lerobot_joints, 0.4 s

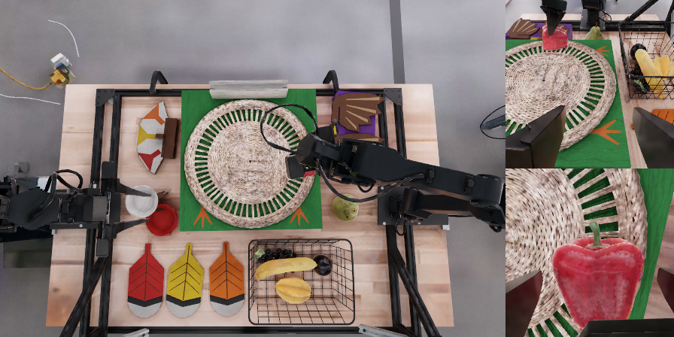R joints -18 84 70 -56 9 58, 125 -155 170, 25 26 -93, 24 -95 -20, 79. L joints 0 37 54 -46 0 0, -2 221 306, 0 -87 -49, -100 0 -1, 45. Camera -2 -3 920, 13 -1 -99, 0 -100 1
{"right_j1.pos": -17.9, "right_j2.pos": 84.4, "right_j3.pos": 70.0, "right_j4.pos": -55.6, "right_j5.pos": 9.3, "right_j6.pos": 58.5, "right_grip.pos": 99, "left_j1.pos": 0.0, "left_j2.pos": 37.0, "left_j3.pos": 54.3, "left_j4.pos": -46.2, "left_j5.pos": -0.2, "left_j6.pos": 0.0, "left_grip.pos": 57}

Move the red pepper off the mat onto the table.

{"right_j1.pos": -18.3, "right_j2.pos": 85.4, "right_j3.pos": 68.5, "right_j4.pos": -53.2, "right_j5.pos": 9.0, "right_j6.pos": 58.1, "right_grip.pos": 100, "left_j1.pos": 0.0, "left_j2.pos": 37.0, "left_j3.pos": 54.3, "left_j4.pos": -46.2, "left_j5.pos": -0.2, "left_j6.pos": 0.0, "left_grip.pos": 58}
